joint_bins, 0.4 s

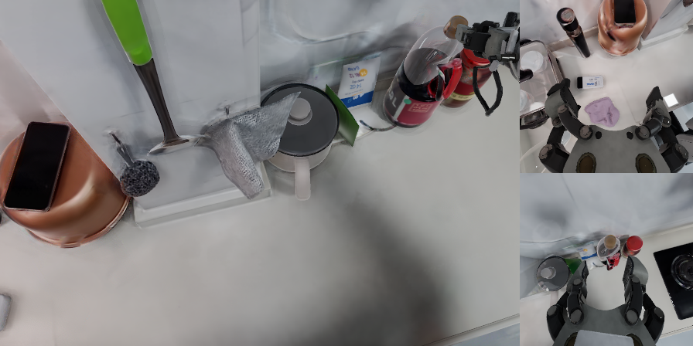R joints -30 -26 62 -96 -33 31 67, 577 -469 361, 78 -20 -60, -25 -97 0, 65. L joints 101 -53 -144 -121 12 -31 -81, 355 446 303, 74 -30 -60, -38 -93 -1, 121. Camera 234 -10 866, 38 -11 -92, -28 -96 0

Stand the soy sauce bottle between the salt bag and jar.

127 129 129 126 128 128 128 137 128 128 128 128 128 128 128 255
